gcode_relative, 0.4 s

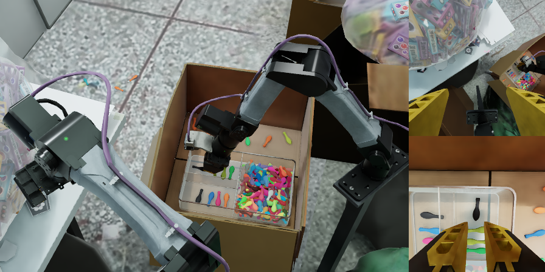R 348 -57 -125, 29 26 -92, 67 -74 0, 22. L 277 349 303, 46 -2 -89, 0 -100 2, 93. Camera -279 463 1094, 47 -38 -80, -63 -78 0

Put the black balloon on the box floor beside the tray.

T1 G91 G1 X3.7 Y3.1 Z-11.2
